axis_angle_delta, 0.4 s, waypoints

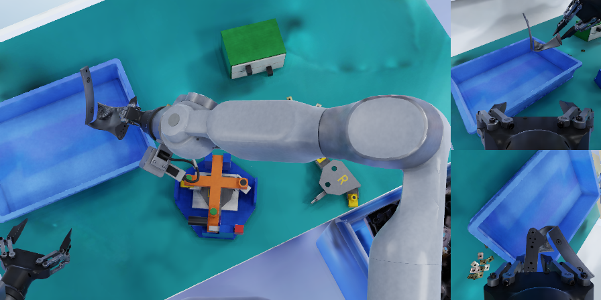R 526 201 133, 37 52 -77, 22 76 61, 26. L 299 347 139, 79 -18 -58, -24 -97 -2, 90. Camera 115 3 1254, 29 0 -96, -2 -100 0

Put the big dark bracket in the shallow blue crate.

right position: -1.1 3.8 -3.8; rotation: 0.27 -0.01 -0.96 4.9; gripper: 0.7
